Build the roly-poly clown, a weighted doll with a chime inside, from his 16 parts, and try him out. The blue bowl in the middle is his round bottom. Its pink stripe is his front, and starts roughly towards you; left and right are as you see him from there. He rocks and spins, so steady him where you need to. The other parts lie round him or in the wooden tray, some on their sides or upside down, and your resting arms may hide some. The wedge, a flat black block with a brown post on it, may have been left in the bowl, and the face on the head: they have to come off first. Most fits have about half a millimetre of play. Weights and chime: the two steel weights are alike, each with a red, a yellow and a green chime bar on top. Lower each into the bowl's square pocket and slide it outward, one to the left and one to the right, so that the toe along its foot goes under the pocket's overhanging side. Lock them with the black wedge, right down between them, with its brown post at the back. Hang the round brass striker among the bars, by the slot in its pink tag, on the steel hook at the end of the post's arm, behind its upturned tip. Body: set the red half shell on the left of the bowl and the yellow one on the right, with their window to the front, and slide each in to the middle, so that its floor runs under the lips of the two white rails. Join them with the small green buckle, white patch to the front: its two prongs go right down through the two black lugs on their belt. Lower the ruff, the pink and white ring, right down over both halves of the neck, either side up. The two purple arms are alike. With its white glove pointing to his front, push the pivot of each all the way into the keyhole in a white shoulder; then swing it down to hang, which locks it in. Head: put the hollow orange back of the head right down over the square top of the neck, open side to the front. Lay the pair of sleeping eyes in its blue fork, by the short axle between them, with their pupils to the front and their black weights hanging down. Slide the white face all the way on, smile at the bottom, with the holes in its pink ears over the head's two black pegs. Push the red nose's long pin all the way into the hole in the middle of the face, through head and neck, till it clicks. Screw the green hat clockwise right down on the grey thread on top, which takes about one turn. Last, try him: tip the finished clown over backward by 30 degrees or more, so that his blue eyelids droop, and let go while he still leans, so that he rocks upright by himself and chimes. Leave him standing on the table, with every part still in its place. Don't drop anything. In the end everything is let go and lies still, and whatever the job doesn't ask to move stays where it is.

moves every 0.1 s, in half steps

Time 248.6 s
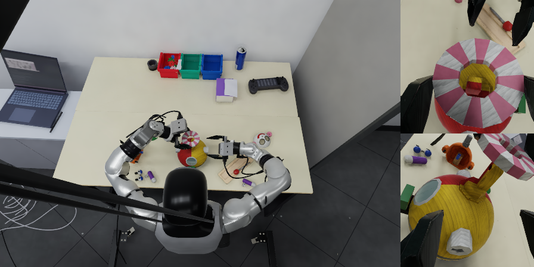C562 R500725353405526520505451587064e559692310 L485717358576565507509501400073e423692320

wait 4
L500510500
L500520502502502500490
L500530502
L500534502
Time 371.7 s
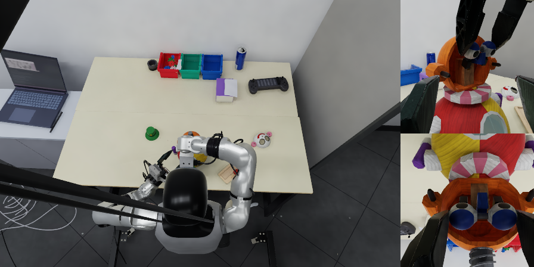C562 R485717352503591542400500508053e526663317 L472721342567470568571500429065e409717287

hold
hold
hold
R498502500
R500506500
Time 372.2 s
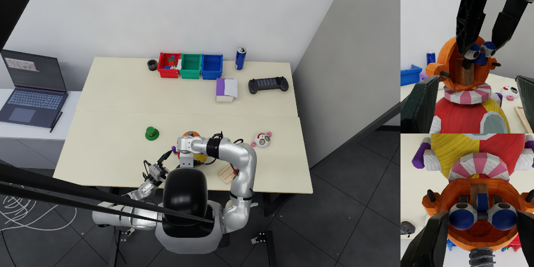C562 R485717352503590543400500508053e526663317 L472721342567470568571500429065e409717287

R500508500
R500512500
R500514500
R500516498
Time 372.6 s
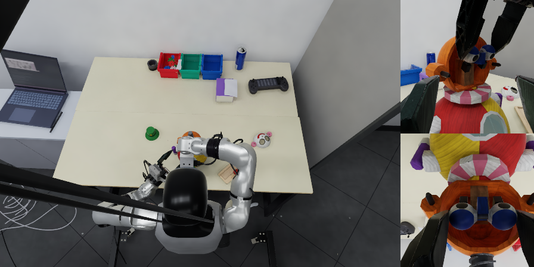C562 R485718352503590543400499508053e526663317 L472721342567470568571500429065e409717287

R500510498
R500508498
R500506498
R500504498
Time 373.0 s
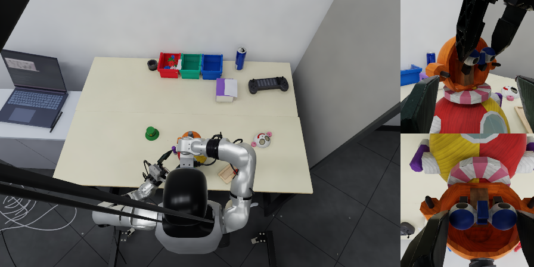C562 R485719352503590543400499508053e525663317 L472721342567470568571500429065e409717287

R500504498
R500504498
R500504500
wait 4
R500502500502500500490
hold
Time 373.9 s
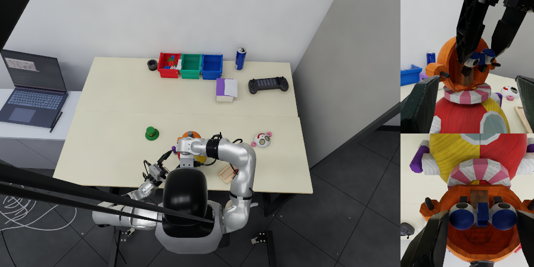C562 R484719352503590543400500508053e525663318 L472721342567470568571500429065e409717287

R500502500504498500490
hold
R502502500
R502504500502500500490
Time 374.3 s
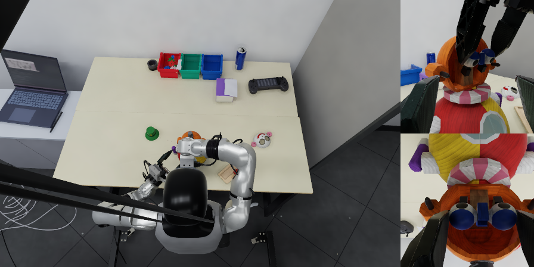C562 R484719352503589545400499507053e525663318 L472721342567470568571500429065e409717287

hold
hold
hold
hold
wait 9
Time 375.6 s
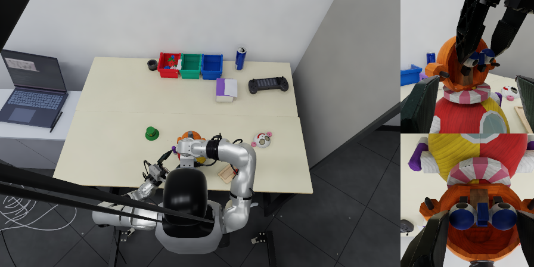C562 R484719352503589546400499507053e525663317 L472721342567470568571500429065e409717287

R500502500500500500514
R500500500500500500514
R500500500500500500511
R498494500
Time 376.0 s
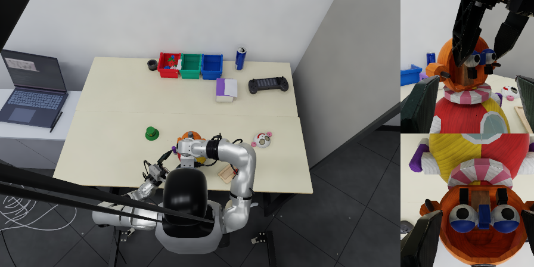C562 R485720352503589545400500507065e525663317 L472721342567470568571500429065e409717287

R497476490
R497458482
R494444472
R494444468
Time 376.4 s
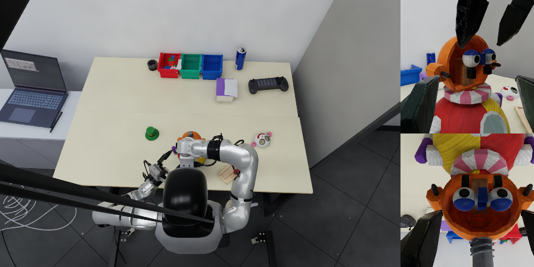C562 R485713350503588547400500507065e526660315 L472721342567470568571500429065e409717287

R495464476
R495484486
R498494494
R498494496
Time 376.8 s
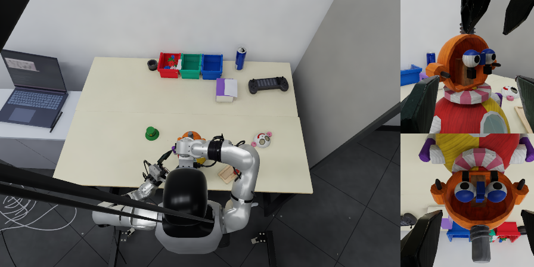C562 R485710348503589546400500507065e527659314 L472721342567470568571500429065e409717287

R498496496
R498496498
hold
hold
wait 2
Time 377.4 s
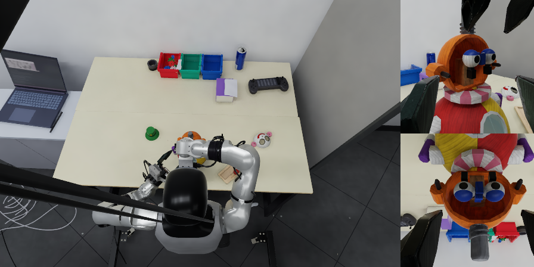C562 R484710348502589546400499507065e528659313 L472721342567470568571500429065e409717287

R524472501496510506475
R548446503493520512475
R561434509489528521487
R561440511485530523500
